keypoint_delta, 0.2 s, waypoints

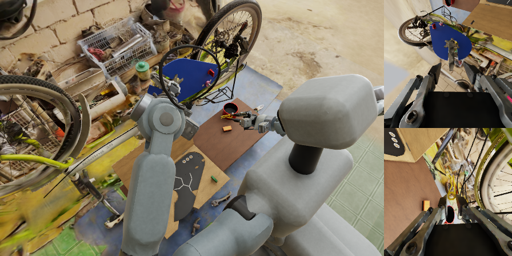R 216 1104 791, -73 45 51, -7 -79 61, 21. L -80 590 515, -6 60 80, -59 62 -52, 54. Camera 1436, 0 84 55, 100 0 0

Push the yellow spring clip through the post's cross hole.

R506486502488454524492485493 L500500500497503498503497502
